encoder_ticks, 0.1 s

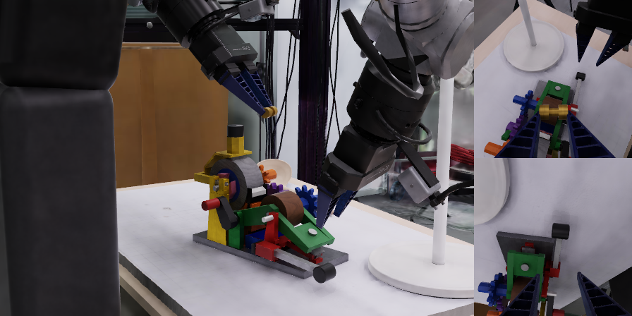R joints -35 -61 53 -96 -87 56 4, 286 -170 110, -4 40 -91, -91 -38 -13, 43. L joints -35 53 -60 -141 22 60 55, 278 -4 242, 40 -59 -70, -82 -57 1, 30. Camera -261 -909 385, 47 86 -21, 88 -48 0
1647,1358,2651,955,1058,2679,2094,43,1653,2653,1365,447,2298,2731,2670,30

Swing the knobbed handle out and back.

1621,1384,2674,981,1097,2703,2169,44,1596,2643,1360,461,2365,2788,2689,0
